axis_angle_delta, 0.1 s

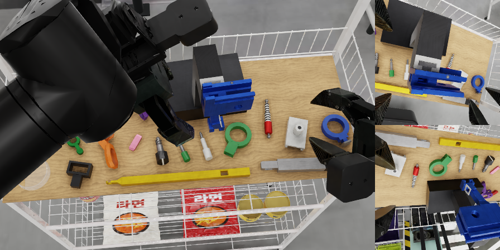R 538 -194 127, 65 36 -67, 72 0 70, 59. L 564 19 154, 11 -41 -91, -97 -26 0, 94. Camera 239 38 774, 43 -3 -90, -8 -100 0

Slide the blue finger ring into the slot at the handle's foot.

right position: 0.4 -0.9 -1.1; rotation: -0.29 0.70 -0.65 9.1; gripper: 5.8
left position: 0.0 0.0 0.0; rotation: 0.76 -0.08 0.64 0.1
